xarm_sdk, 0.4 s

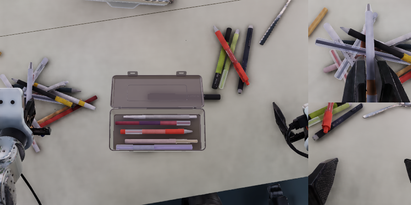R 275 -320 35, 89 13 -44, 22 -97 15, 82. L 347 202 49, 75 -12 -65, -16 -99 0, 10. Camera 142 -15 844, 20 -3 -98, -15 -99 0
right.set_servo_cartesian([275.3, -319.9, 34.8, 161.7, -62.2, 29.0])
right.set_gripper_position(849)
left.set_servo_cartesian([346.5, 202.0, 49.2, -179.7, -49.1, -9.1])
left.set_gripper_position(103)

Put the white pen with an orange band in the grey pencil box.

left.set_servo_cartesian([346.4, 200.4, 96.4, -180.4, -49.5, -8.6])
left.set_gripper_position(0)
